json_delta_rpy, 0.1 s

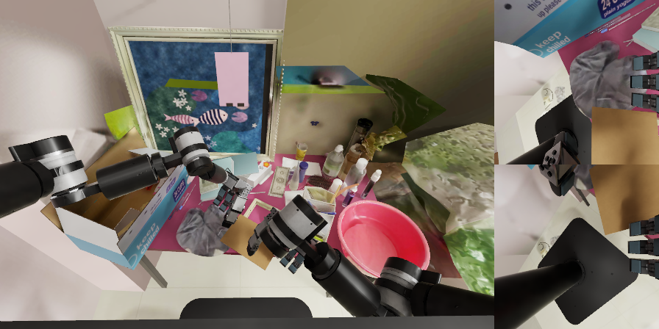R 320 -55 132, -45 67 -59, 13 70 70, 114, tips -112 -40 144, -161 -173 131, -135 -195 131, -109 -213 123. L 455 76 132, -68 46 -57, 73 34 -60, 114, tips -112 42 144, -161 175 130, -136 197 129, -109 216 121. Base. Camera 43 0 842, 68 -1 -74, -1 -100 0

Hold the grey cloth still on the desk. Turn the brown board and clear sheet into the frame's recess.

{"right": {"position": {"x": -0.1, "y": -1.3, "z": -0.3}, "rotation": {"roll": 0.1, "pitch": 0.2, "yaw": -0.6}}, "left": {"position": {"x": 0.4, "y": -0.6, "z": 0.1}}}
